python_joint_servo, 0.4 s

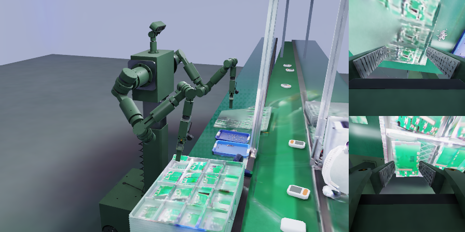R joints 147 -57 57 95 66 -134 -147, 403 -506 142, -15 -3 -99, 15 -99 1, 56. L joints -127 -94 102 -102 -6 139 -27, 498 416 136, 0 0 -100, 17 -99 0, 85. Torso joints 188. Base. Head 0 36. Camera 883 -1900 901, -32 88 -34, 94 34 0
right.servo_j([2.571, -1.000, 0.993, 1.659, 1.148, -2.330, -2.558])
right.gripper.move(0.056)
left.servo_j([-2.211, -1.644, 1.782, -1.783, -0.105, 2.425, -0.463])
left.gripper.move(0.085)
torso.move(0.188)
base.move(0.000, 0.000, 0.000)
head.move(0.000, 0.620)

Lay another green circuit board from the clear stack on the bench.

right.servo_j([2.575, -1.034, 0.983, 1.668, 1.150, -2.337, -2.512])
right.gripper.move(0.051)
